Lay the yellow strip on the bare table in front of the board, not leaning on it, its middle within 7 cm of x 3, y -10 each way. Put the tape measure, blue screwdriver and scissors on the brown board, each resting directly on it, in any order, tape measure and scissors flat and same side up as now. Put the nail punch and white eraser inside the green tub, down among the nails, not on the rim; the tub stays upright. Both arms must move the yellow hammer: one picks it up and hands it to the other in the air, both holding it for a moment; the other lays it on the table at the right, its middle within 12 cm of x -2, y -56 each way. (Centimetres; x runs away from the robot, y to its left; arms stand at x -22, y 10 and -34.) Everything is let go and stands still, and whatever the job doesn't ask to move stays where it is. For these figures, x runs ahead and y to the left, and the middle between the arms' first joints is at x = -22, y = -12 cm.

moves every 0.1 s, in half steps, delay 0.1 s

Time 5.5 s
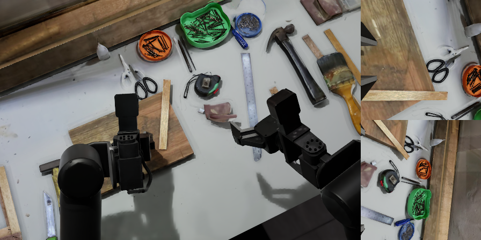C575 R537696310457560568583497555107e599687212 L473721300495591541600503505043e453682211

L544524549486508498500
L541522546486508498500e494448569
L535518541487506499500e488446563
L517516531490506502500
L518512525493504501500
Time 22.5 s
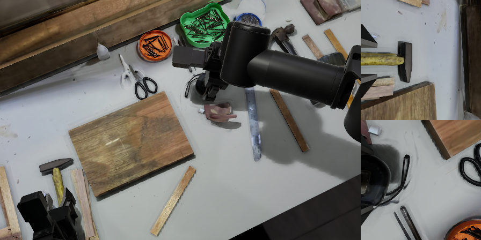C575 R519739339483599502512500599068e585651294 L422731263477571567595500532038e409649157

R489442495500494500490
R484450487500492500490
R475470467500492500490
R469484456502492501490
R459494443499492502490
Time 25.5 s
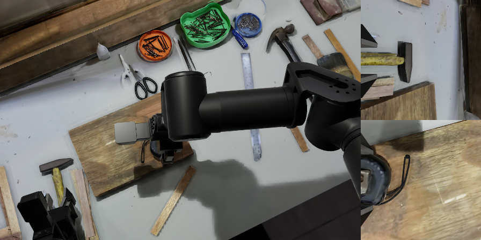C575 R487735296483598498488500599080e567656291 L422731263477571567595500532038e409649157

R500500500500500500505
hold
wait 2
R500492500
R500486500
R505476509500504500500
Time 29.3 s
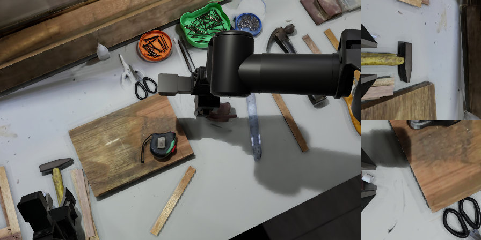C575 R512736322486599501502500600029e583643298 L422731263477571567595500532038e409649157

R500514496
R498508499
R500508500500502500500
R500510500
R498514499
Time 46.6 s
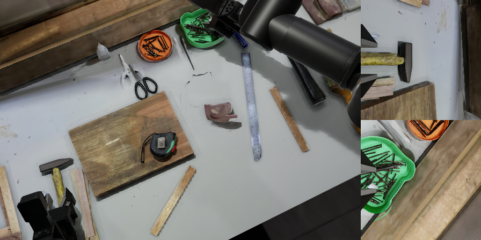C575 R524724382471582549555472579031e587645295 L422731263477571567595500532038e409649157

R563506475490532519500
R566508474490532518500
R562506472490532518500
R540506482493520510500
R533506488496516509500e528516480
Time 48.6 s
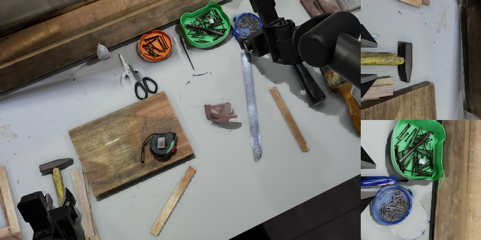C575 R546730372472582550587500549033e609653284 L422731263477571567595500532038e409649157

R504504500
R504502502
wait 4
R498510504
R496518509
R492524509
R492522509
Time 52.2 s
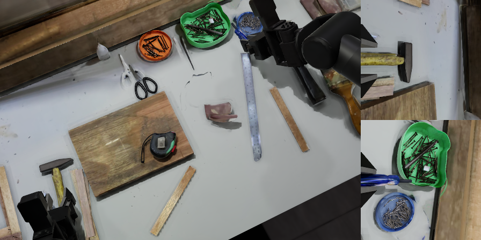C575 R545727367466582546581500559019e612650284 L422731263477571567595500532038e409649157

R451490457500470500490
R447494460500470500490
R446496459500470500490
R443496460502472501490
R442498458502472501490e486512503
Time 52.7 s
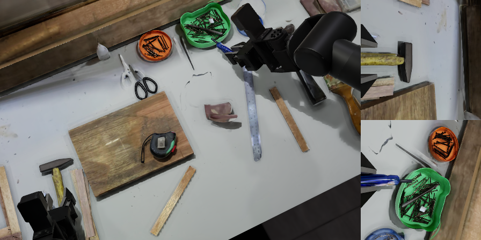C575 R532726356455582536563500578019e612649284 L422731263477571567595500532038e409649157

R442498458500470500490e483512504
R440498457498470499490
R443498460501470498490
R441496460502470501490
R444496459500472500490
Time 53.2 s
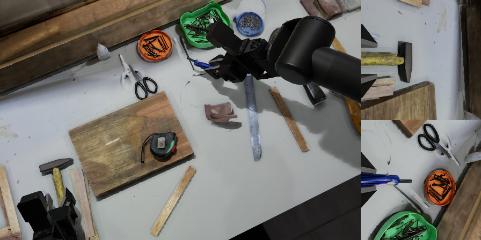C575 R517726345448582523540500592019e607651286 L422731263477571567595500532038e409649157

R442496458500472500490
R441496460500470500490
R441496460502470501490
R442496462502470501490
R444496459500470500490
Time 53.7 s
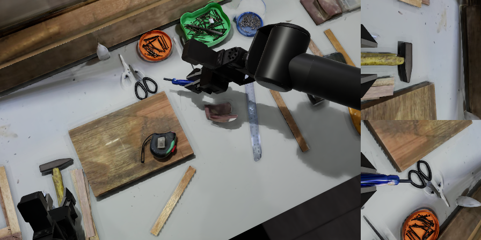C575 R503726334443582508514500599019e600652289 L422731263477571567595500532038e409649157

R443496460500472500490e465512507
R444496463502472501490e461512505
R447498462500474500490
R468500478500484500490
R472502484500486500490
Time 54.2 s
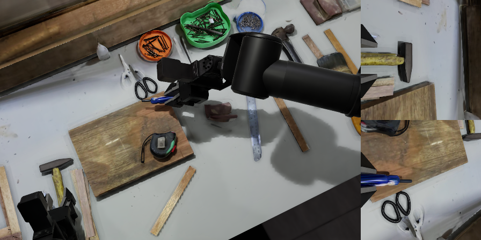C575 R490726324443582495491500600019e592654291 L422731263477571567595500532038e409649157

R474508485500484500490
R469506480502484501490
R482512490502492501490
R491516496500496500490
R496518498501496498490
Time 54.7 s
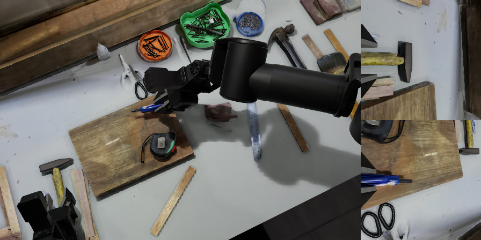C575 R484728321443582489481500598019e587654291 L422731263477571567595500532038e409649157

R497516497
R496512498
R497512501
R500514500
R502516501
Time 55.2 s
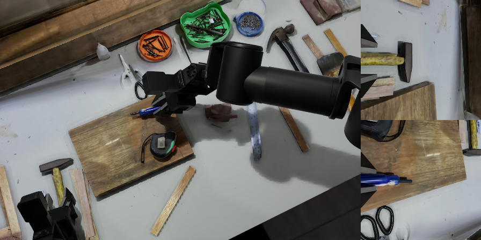C575 R483732320444582489480500598019e585656291 L422731263477571567595500532038e409649157

R503510503
R501504503500500500516
R501502503500498500516
R502502501500498500513
hold
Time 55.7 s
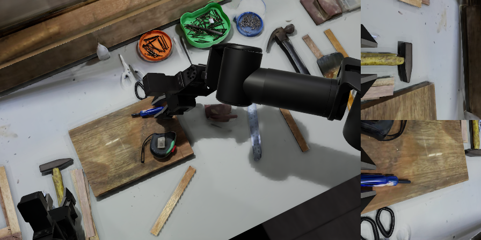C575 R483733320444582488479500598033e585656291 L422731263477571567595500532038e409649157

hold
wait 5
R499496502498506499500
R499494502498510499500
R497484501499520497500
R501482498497528497500
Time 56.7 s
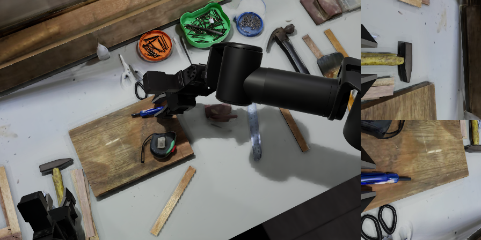C575 R484732321444583493488500599033e585657290 L422731263477571567595500532038e409649157

R497478497496532498500
R497480501497536497500
R491486505497538497540
R486492507496538498540
R486502512494538498538
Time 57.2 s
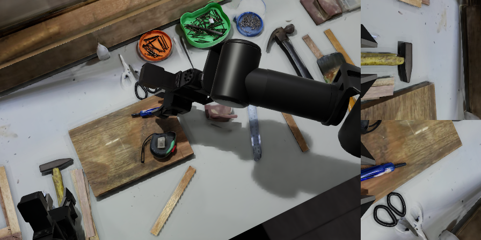C575 R483728323447585510521501598063e583661287 L422731263477571567595500532038e409649157

R487506516495538496519
R486508518495538496508
R487508516494538498500
R488510517494538498500
R487510516494538498500
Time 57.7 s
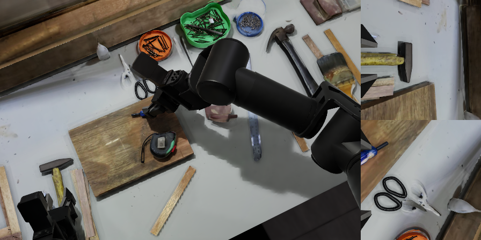C575 R480729329457587525553502585082e572669282 L422731263477571567595500532038e409649157

R487510516494538498500
R487510514494538498500
R487512514493538497500
R486512513493538497500
R487510514494536498500
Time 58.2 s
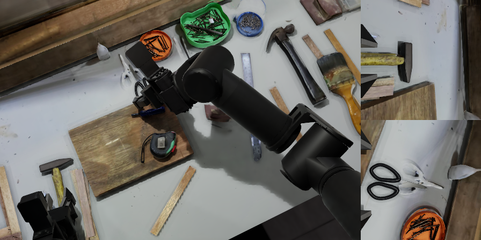C575 R478731335471589536579501562082e560673275 L422731263477571567595500532038e409649157

R487510510496532500500e475494498
R491510507496524500500e486490507
R499508513500518496500
R493504510499518497500
R491504507498520499500
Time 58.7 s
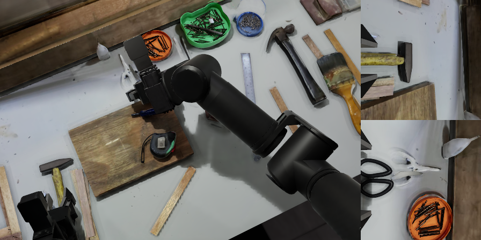C575 R476733338481590539590501543082e554672274 L422731263477571567595500532038e409649157

R495504507498514499500e493488512
R494502504498510499500e499486517
R502502510500510496500
R497502501499506497500
hold
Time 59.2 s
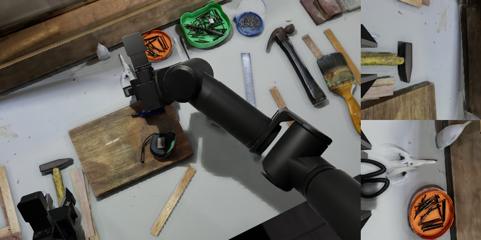C575 R475734339486591540594500533082e551670275 L422731263477571567595500532038e409649157

hold
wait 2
R498512506
R496522509
R496524509
R496512505
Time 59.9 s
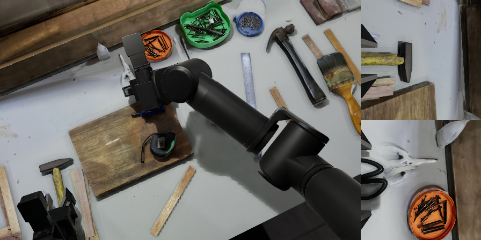C575 R474738340486591540594500533082e549668276 L422731263477571567595500532038e409649157

R499510502e507490514
R499512502e509490515
R506516507
R499514502
R498512499
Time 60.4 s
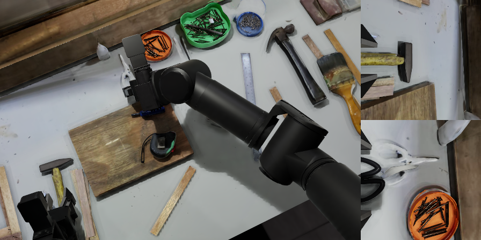C575 R474741341486591540594500533082e549666278 L422731263477571567595500532038e409649157

R500512500
R500508500
R500504500500500500469e507494509
R498500499500500500469e507494509
R505500504503498499477
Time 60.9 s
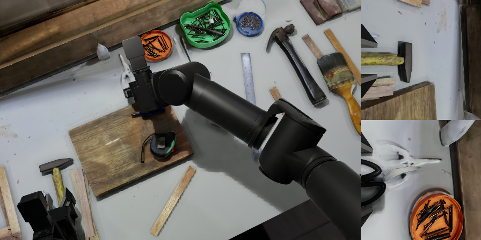C575 R474742341486591540594500533066e549665278 L422731263477571567595500532038e409649157

R503504499500500500485
R503504499500500500485
R501502498500500500486
hold
hold
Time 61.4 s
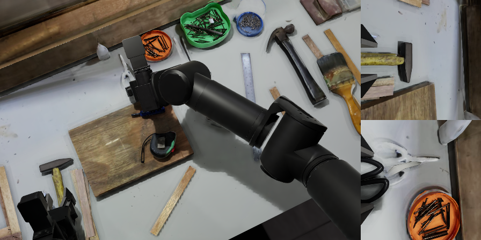C575 R474742341486590540594500533065e549665279 L422731263477571567595500532038e409649157

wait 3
R501494498
R501486498
R499462502500496500490
R496440505500494500490
R491432501501490503490
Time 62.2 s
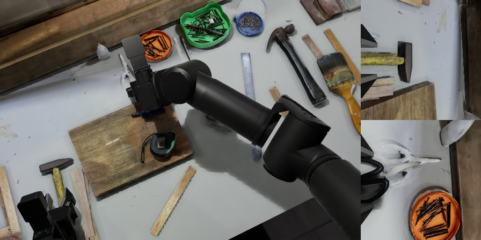C575 R475737340487591539594499535065e552665280 L422731263477571567595500532038e409649157

R487434494503486503490e525486522
R482454475503484503490e522492516
R477470462504484500490
R471484442502484501490
R469492435500482500490
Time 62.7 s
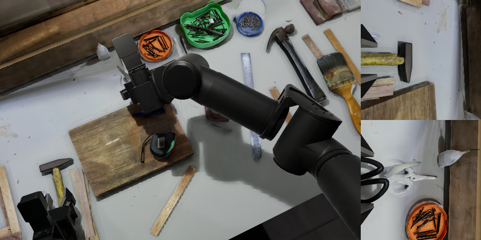C575 R470727332481591538589500546065e555665281 L422731263477571567595500532038e409649157

R468496432500482500490
R465494435501484503490
R466494433499484502490e499504497
R468494432500482500490e497498501
R469492441504482500490
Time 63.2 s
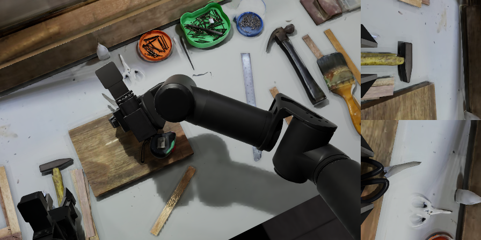C575 R463728314475591533581500559065e555668278 L422731263477571567595500532038e409649157

R469490441502484501490
R467492436501484503490
R468494436501484503490
R481496459502490501490
R483502469500492500490e492490508
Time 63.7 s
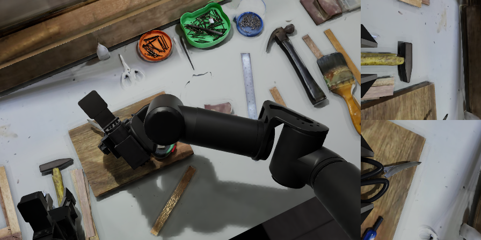C575 R457727300471591530573500569065e553669277 L422731263477571567595500532038e409649157

R483506469500490500490e493488510
R485504478503492499490
R489510491
R490514498501498503490
R494516498
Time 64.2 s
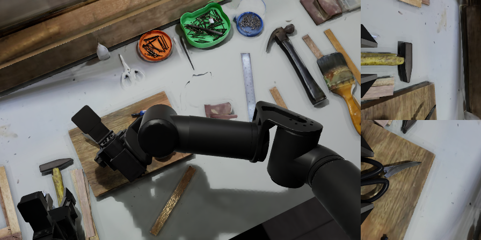C575 R454731294470591528569500573065e552669277 L422731263477571567595500532038e409649157

R496514498e501492509
R497512501e499488513
R498502506
R497502507
R496504505
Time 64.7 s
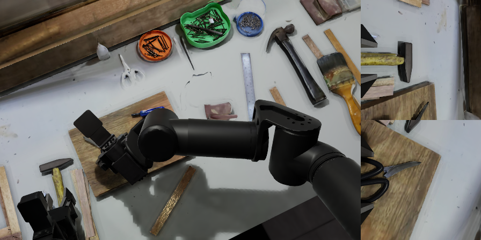C575 R454735293469591528569501573065e552668277 L422731263477571567595500532038e409649157

R496506505
R494502504
R497500503502500501519e498488510
R497498503502500501519e499486513
R498496506503498499515
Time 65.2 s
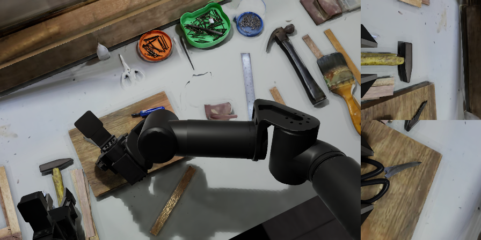C575 R454737293470591528569500573079e551667278 L422731263477571567595500532038e409649157

R495492507
R496492505
R497496503
R497496503
hold
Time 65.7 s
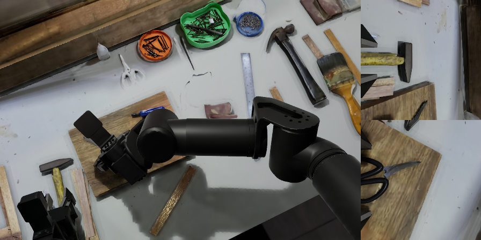C575 R454736294469591529568500573082e551666279 L422731263477571567595500532038e409649157

hold
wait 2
R500490500 L498504506
R500480500 L495508511
R501456498501494503500 L490510518
R504438495501488503500 L489512521
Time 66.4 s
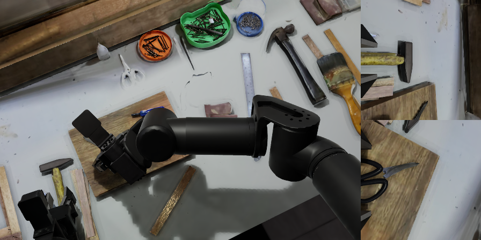C575 R454732293469591528567500574082e552665281 L422733265478571567595500532038e409651158

R510434491502476505500 L491514516
R515440489501466507500 L495514507
R531454489502462505462 L497516501
R540462489504462506462 L500518500
R547472487504462506472 L500518500
